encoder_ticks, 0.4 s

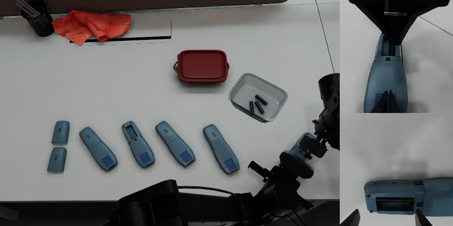R joints -1 104 73 -57 2 130, 337 -301 56, 3 -2 -100, -78 62 -3, 53. L joints -71 135 83 24 -32 -12, 262 -235 39, 70 -56 -44, -63 -78 0, 0. Camera 13 8 882, 43 9 -90, 5 -100 -8
2039,3227,2881,1402,2066,3524,53,1235,3586,2996,2326,1684,1917,0

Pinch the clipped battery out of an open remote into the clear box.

2039,3228,2883,1386,2062,3526,52,1233,3583,3000,2340,1679,1925,0
